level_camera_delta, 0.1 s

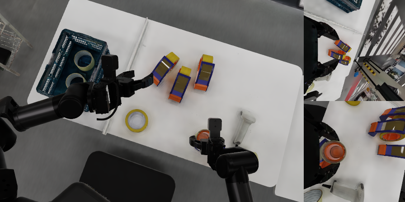R 250 1259 72, 0 95 32, 100 0 -1, 85. L -21 1047 303, 53 66 53, 84 -47 -26, 80. Camera 1293, 1 98 19, 100 -1 0

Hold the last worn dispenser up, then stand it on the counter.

R501460513501503504459 L498501475501499499499
